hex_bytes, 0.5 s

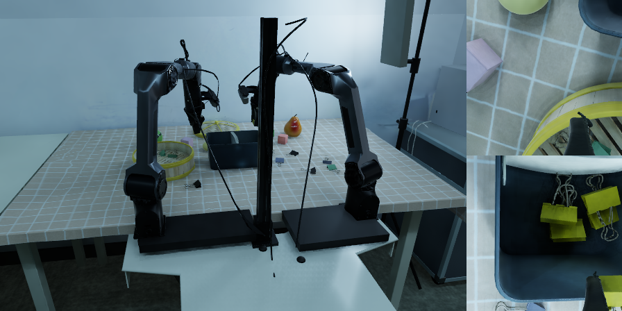R 80 406 1215, -22 97 13, -19 -17 97, 32. L -141 421 1204, -1 96 27, 32 26 -91, 48. Camera 565, 0 41 91, 100 0 0

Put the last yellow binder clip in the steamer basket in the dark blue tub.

8AD780B018847A77F6C634A87107ED7927D67BB83C
